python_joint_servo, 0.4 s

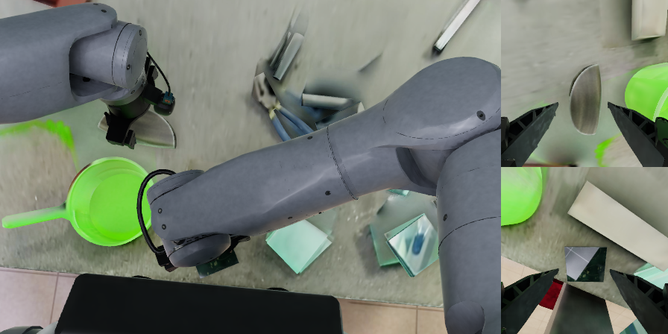R joints -29 -85 -32 -100 146 7 -66, 124 54 31, -10 -5 -99, 46 -89 0, 78. L joints 31 -42 8 -93 1 37 -55, 329 195 44, -4 1 -100, -99 17 4, 78. Camera 93 -16 903, 19 2 -98, 9 -100 0
right.servo_j([-0.505, -1.489, -0.557, -1.754, 2.546, 0.115, -1.160])
right.gripper.move(0.078)
left.servo_j([0.546, -0.732, 0.143, -1.632, 0.011, 0.649, -0.959])
left.gripper.move(0.078)

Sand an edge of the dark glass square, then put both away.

right.servo_j([-0.510, -1.487, -0.561, -1.747, 2.542, 0.120, -1.153])
left.servo_j([0.559, -0.743, 0.144, -1.614, 0.008, 0.640, -0.950])
